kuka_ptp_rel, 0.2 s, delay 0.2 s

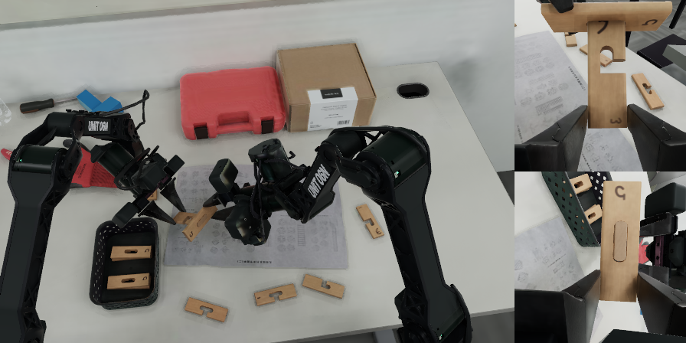R joints 32 125 46 39 -37 -99, 304 25 180, 17 84 -51, 40 42 82, 28. L joints -12 159 108 -80 49 133, 322 105 138, -56 -67 -49, -79 61 7, 28. Camera -136 -28 949, 56 -5 -83, -9 -100 0

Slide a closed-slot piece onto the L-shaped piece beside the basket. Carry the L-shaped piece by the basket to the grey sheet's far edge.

R: PTP_REL {A1 0.77, A2 3.30, A3 3.44, A4 0.26, A5 0.73, A6 0.66}
R: GRIP(0.0)
L: GRIP(0.0)
